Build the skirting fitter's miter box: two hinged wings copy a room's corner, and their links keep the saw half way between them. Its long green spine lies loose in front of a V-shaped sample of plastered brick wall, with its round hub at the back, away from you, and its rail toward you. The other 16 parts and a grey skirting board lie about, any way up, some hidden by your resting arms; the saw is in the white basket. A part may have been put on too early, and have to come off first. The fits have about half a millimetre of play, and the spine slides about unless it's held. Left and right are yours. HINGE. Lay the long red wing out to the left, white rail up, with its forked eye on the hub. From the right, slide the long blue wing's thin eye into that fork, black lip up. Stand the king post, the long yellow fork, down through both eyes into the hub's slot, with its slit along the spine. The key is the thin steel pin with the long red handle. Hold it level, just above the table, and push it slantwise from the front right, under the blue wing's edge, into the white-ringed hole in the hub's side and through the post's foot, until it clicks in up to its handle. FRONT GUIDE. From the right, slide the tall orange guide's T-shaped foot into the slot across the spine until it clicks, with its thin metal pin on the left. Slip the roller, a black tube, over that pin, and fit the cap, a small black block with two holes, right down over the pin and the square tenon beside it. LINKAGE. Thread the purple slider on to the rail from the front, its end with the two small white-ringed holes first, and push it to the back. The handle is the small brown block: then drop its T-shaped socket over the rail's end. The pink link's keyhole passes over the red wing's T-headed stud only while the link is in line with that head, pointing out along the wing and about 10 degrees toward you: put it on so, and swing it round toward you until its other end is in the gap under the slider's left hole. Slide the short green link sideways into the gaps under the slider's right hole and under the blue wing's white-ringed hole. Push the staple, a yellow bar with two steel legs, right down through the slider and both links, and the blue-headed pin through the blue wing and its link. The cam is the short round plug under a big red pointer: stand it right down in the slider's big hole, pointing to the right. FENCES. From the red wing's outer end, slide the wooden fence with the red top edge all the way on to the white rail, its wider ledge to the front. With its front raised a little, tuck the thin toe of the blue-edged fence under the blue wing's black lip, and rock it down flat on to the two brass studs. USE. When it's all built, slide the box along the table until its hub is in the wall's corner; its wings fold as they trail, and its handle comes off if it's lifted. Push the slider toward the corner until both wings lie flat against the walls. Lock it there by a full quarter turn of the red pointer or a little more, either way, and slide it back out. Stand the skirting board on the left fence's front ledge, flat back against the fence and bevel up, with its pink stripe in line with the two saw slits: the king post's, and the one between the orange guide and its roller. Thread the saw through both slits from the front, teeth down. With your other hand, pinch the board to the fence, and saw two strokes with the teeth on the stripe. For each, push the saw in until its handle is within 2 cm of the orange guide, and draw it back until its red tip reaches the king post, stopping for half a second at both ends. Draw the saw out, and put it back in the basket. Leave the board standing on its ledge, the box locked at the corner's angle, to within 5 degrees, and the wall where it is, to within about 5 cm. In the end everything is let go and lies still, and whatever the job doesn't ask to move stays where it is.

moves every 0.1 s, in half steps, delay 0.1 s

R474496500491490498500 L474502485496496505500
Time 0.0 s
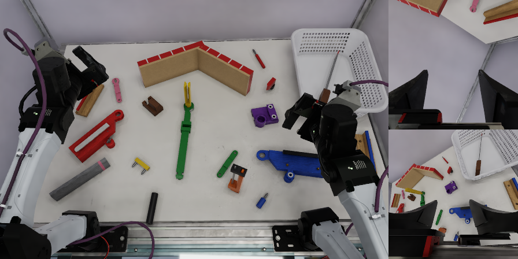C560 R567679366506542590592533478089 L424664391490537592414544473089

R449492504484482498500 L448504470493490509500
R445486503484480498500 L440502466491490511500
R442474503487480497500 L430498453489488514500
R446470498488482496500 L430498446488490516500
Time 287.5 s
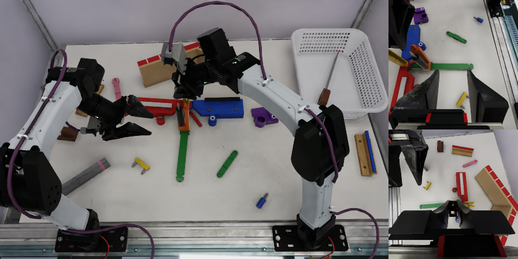C560 R478681387416553513513496599020 L465682360563577495494499400050

R492520484494488505490
R494526488495492504490
R493518492498492503490
R494514495499494504490
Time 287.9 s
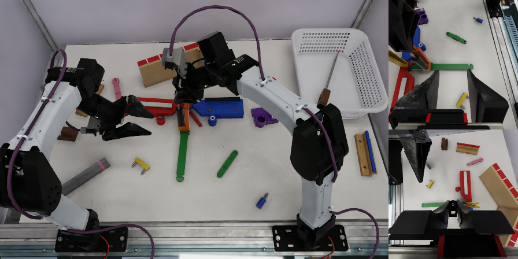C560 R479685385416553508510500600020 L465682360564577495494499400050

R491508498501494506490
R492512497499494504490
R492510497499494504490
R492504497499494504490
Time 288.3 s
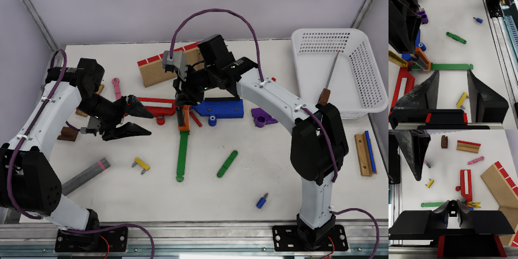C560 R479687385416553508509500600020 L465682360564577495494499400050

R492504497499494504490
R492504497499494504490
R492504497499494504490
R492504497498494506490
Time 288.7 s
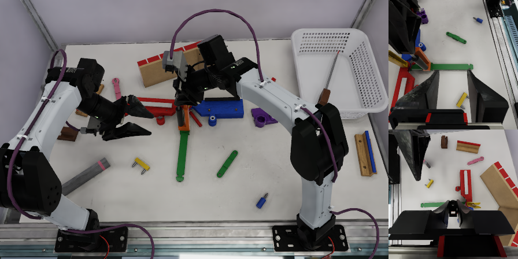C560 R479687385416553508509499600020 L465682360564577495494499400050

R494504495498496503490
R495504496
R498504499
hold
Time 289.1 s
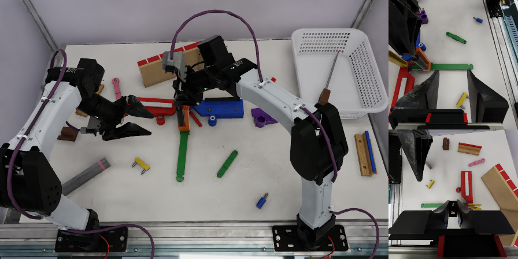C560 R478687384415552506507500600020 L465682360564577495494499400050

hold
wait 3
R502494501499500492490
R504490501499500482490
R506488502501502483490
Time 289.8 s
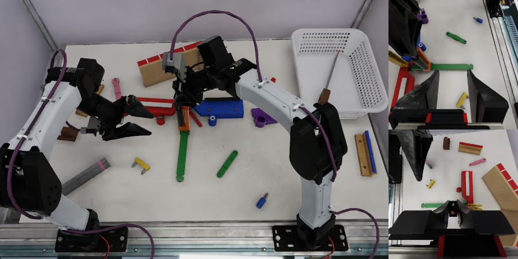C560 R478688384415552505507501600020 L465682360564577495494499400050

R509488502501502486490
R511496496501504488490
R508498496502504491490
R504496501505504494490
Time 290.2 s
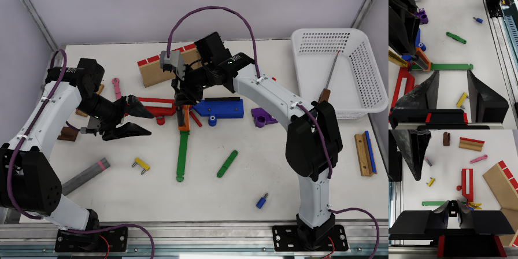C560 R478687385417556504506502600020 L465682360564577495494499400050

R502496501505502494490
R502498501504502495490
R502498501504502495490
R503498500504502495490
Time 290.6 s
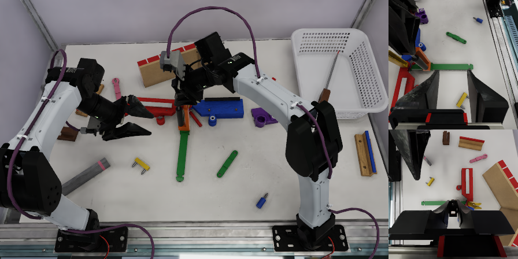C560 R478688385418557505506501600020 L465682360564577495494499400050

R503498500504502495490
R503498500504502495490
R503498500504502495490
R500490497504500505490
R498482496505498514490
R496482495503498515490
R496472495505498514490
R494458495506498515490
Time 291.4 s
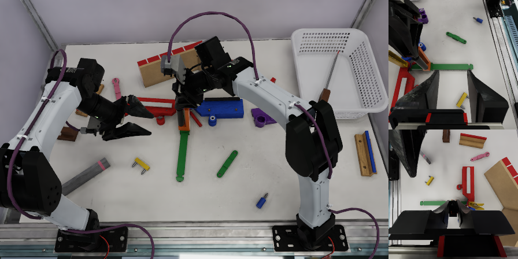C560 R478691385418557504506502600020 L465682360564577495494499400050

R495458496506498512490
R498462493504500511490
R499464492504500511490
R499466492504500511490
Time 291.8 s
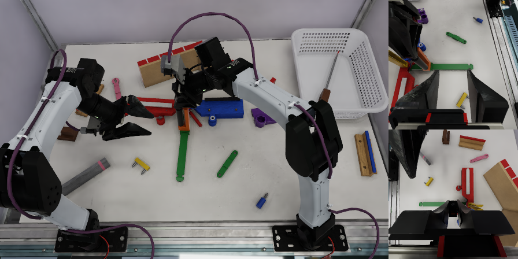C560 R478691385417555504506501600020 L465682360564577495494499400050

R501466493504500511490
R499460494504498511490
R499458494504498511490
R498456493505498509490
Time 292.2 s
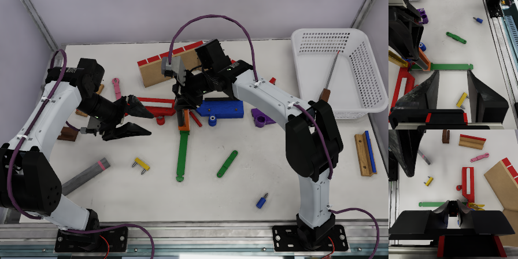C560 R478693385417555505506501600020 L465682360564577495494499400050

R498456493505498509490
R499460494504498508490
R498470496502500507490
R498486499
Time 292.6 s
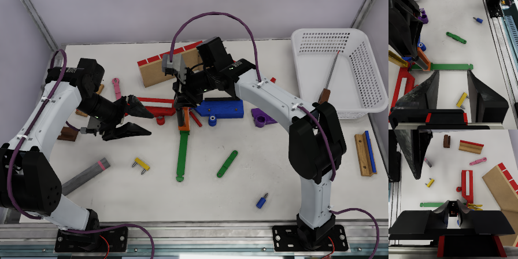C560 R478689384415553505505499600020 L465682360564577495494499400050

hold
R500508503
R500508503
R500508503
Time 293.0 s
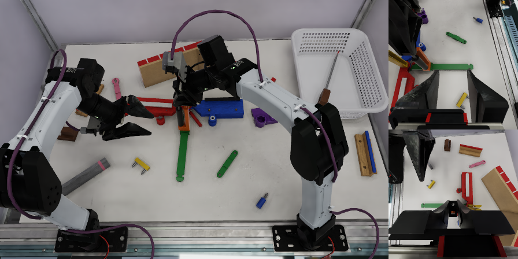C560 R477686384414551505505499600020 L465682360564577495494499400050

R500508503
R500508503
R500508503
R500508503
R500508503
R500506503
R504508505
R504510508
R504514508
R502516507
R501518506
R500520503
R500522503
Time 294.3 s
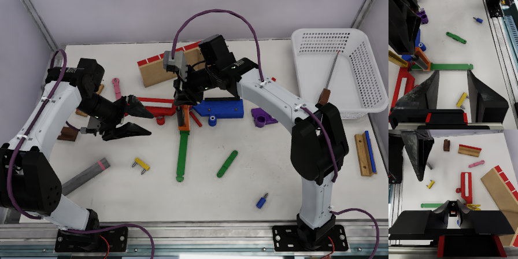C560 R478686384414550506506499600020 L465682360564577495494499400050

R502526501
R502530501
R502532501
R502528501
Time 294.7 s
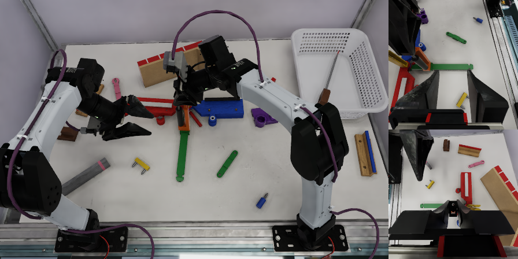C560 R478687384414550506506498600020 L465682360564577495494499400050

R502524501
R502522501
R502522501
R502522501
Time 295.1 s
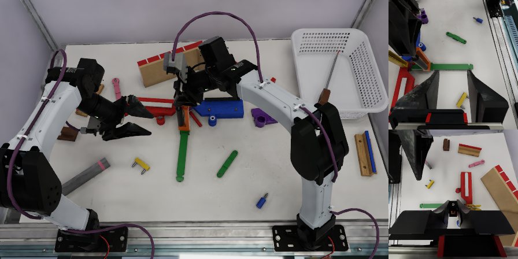C560 R478687385414550506506498600020 L465682360564577495494499400050

R502516501
R502508501
hold
R500496500
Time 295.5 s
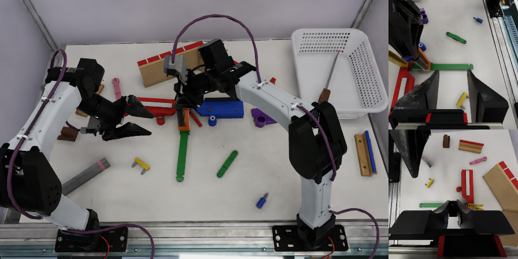C560 R478691385414551505506500600020 L465682360564577495494499400050

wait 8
R500502500
R500508500
R500510500
R500512500
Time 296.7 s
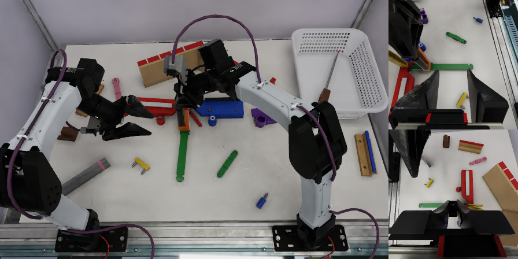C560 R478691385414551505506500600020 L465682360564577495494499400050

R500512500
R501514498
R502516497498502499490
R501510498
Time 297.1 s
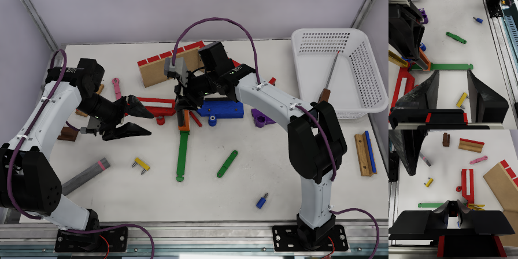C560 R478693384414551505506500600020 L465682360564577495494499400050

R501504498
R502506497
R502504497
R502504497
R502504497
R502504497
R502506497
R502504497
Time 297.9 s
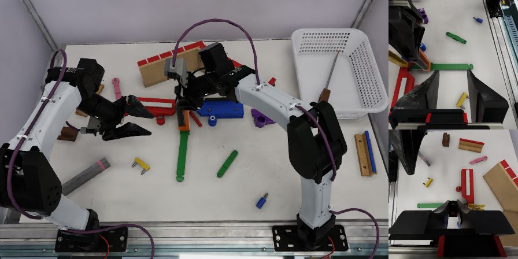C560 R478693385414551506506499600020 L465682360564577495494499400050

R502506497
R502506497
R502506497
R504506498
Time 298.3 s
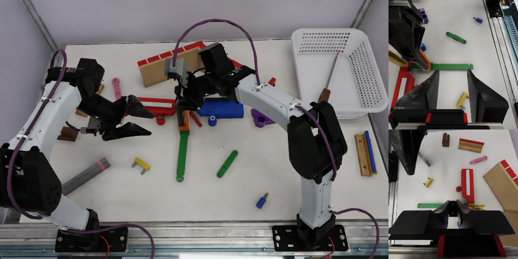C560 R478693385414551506506499600020 L465682360564577495494499400050

R503504500497500498524
R503504500497500498524
R501504498497500498522
hold
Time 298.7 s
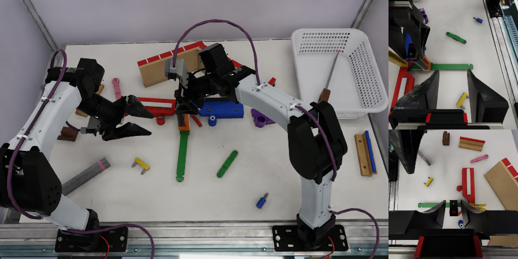C560 R478694384415552505506500600041 L465682360564577495494499400050

R498498503
R498496503
R496496505
R499486504
R503476502
R508460503
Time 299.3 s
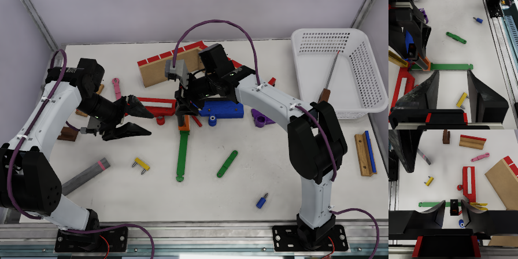C560 R479694384415553505507501600042 L465682360564577495494499400050

R512440504
R522418517510500500500
R533406526514500498500
R550412536520500490538
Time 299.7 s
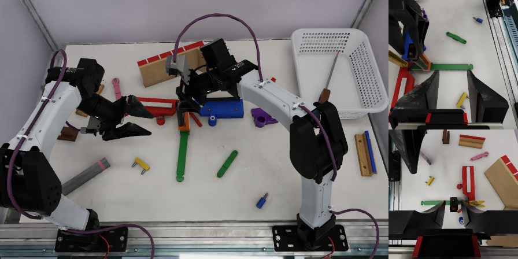C560 R481690385416554505508502600042 L465682360564577495494499400050

R568428543525500484538
R575452543524502478526
R584482542522500472500
R587502542520498467500
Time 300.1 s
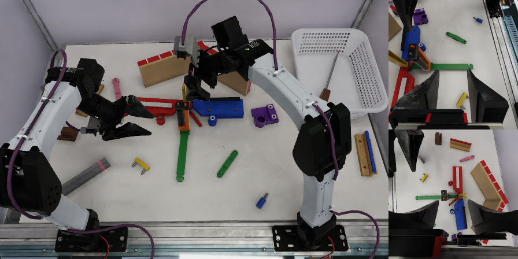C560 R489678392419557513509490599080 L465682360564577495494499400050

R590516544520498465500
R567518531514496473500
R556536526507496475500
R546548523503494477500
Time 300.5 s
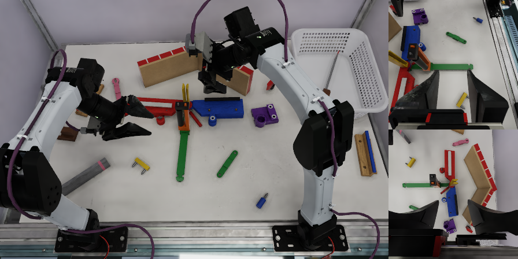C560 R501680398428567518508482598080 L465682360564577495494499400050

R549564528500494474500
R539548525500496480500
R534552521497496480500
R525554514496494482500
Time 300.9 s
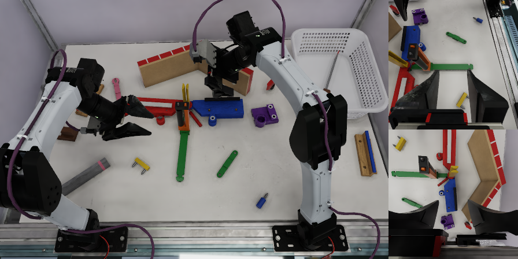C560 R507690401435575514504485599080 L465682360564577495494499400050

R523566513493494482500
R519554512495496486500
R521558509493496487500
R522556504491496488500
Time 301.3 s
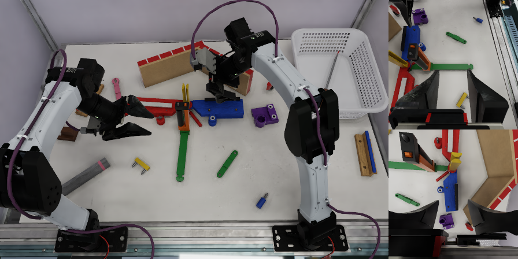C560 R510700402441580510501489599080 L465682360564577495494499400050

R522562502490496487500
R520562500489496489500
R520554497489498489500
R516542495492498491500
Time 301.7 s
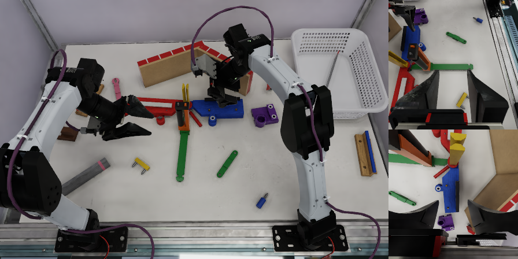C560 R512709403445584505499493600080 L465682360564577495494499400050

R515534494493498492500
R515528494493498492500
R513530493492498494500
R515534491492498494500
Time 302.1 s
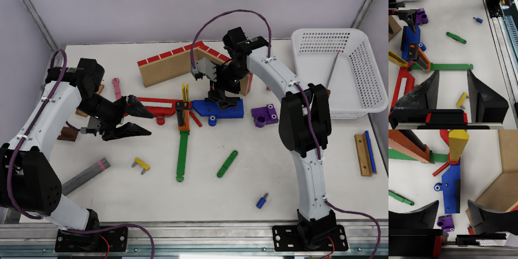C560 R513712403448585503499495600080 L465682360564577495494499400050

R515532491492498494500
R515528491492498494500
R513524493494498495500
R511520493494498495500
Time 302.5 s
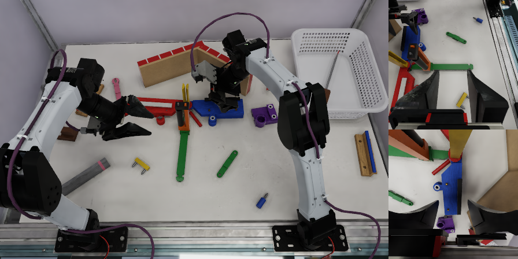C560 R514715403449586502498497600080 L465682360564577495494499400050

R511514493495498496500
R511510493
R509508495
R508508493
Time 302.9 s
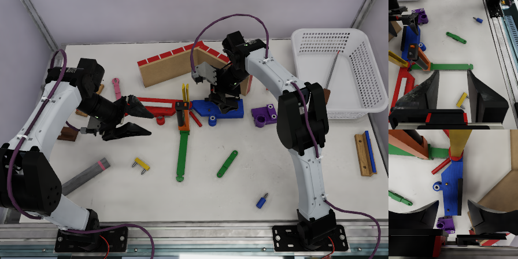C560 R514717403450586501498498600080 L465682360564577495494499400050

R508508493
R505506496
R502504497
R502502497
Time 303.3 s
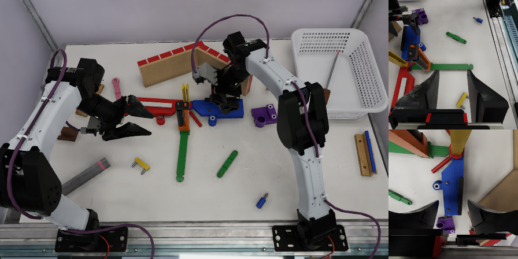C560 R515717403450587500497499600080 L465682360564577495494499400050

R500502497
R500500500
hold
R499516504
R499528507502500501500
R498536509
R497538510
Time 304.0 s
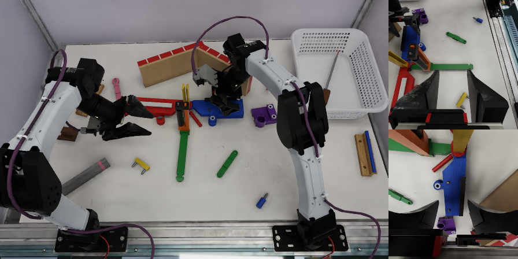C560 R516720401451587498497501600080 L465682360564577495494499400050

R495528514505500504500
R493520512508500503500
R493512512508500503500
R493510512508500503500
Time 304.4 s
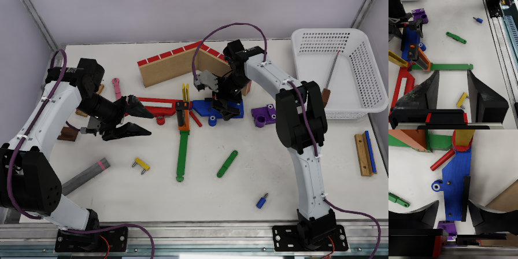C560 R516725401452588496497503600080 L465682360564577495494499400050

R492508514506500502500
R492506514505500504500
R493508509
R494510508
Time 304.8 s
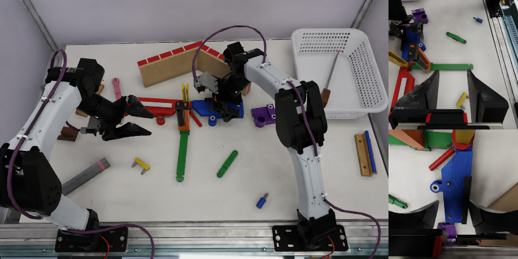C560 R516727401452588496497503600080 L465682360564577495494499400050

R494506508
R493500509
R490496513505500504500
R491494511
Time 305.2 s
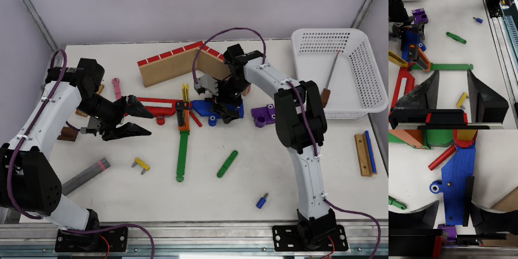C560 R516728400452588496497503600080 L465682360564577495494499400050

R491494511
R491494511
R493496509
R494496508
R495496506
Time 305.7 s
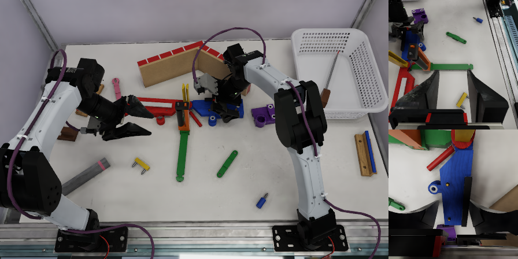C560 R516728401452587497497502600080 L465682360564577495494499400050

R495496504
R496494502
R496494502
R496494502
R496494502
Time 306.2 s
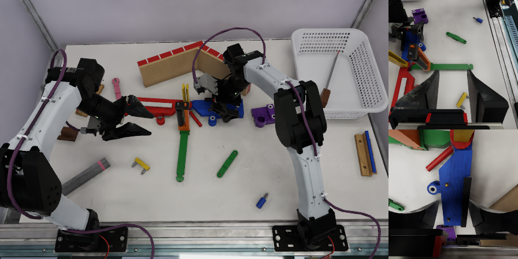C560 R516729401451587498497501600080 L465682360564577495494499400050

R497496500
hold
hold
hold
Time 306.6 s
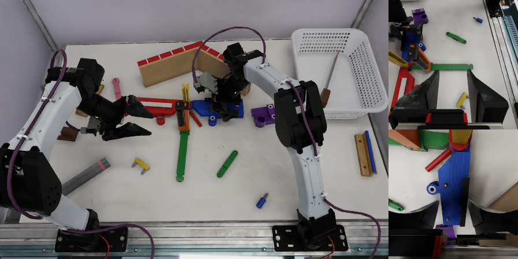C560 R516728402451587498497501600080 L465682360564577495494499400050

R500500497500500500460
R500500497500500500460
R500500497500500500460
R501500496500500500460
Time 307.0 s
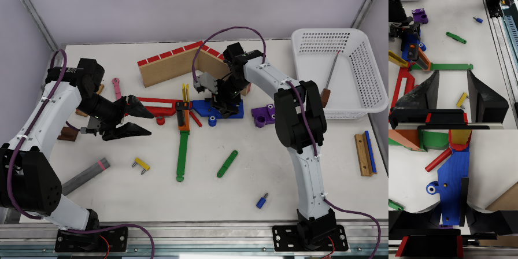C560 R515728402451587498497500600058 L465682360564577495494499400050

R500500497500500500460
R502500497498500499460
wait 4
R499500492500506500490
R500500487500512500490
R501500486500512500490
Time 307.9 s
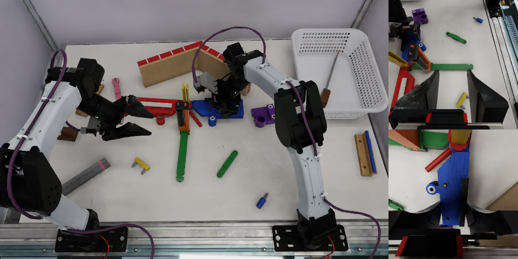C560 R515728402451587499498500600058 L465682360564577495494499400050

R501500483498516499490
R499500479498518499490
R499500482498516499490
R498500486500512497490
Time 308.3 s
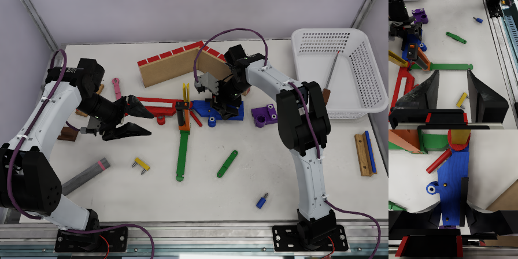C560 R516728401449586502504500600058 L465682360564577495494499400050

R497500490498508496490
R499500492499506494490
R499500492499506494490
R499500492499504494490
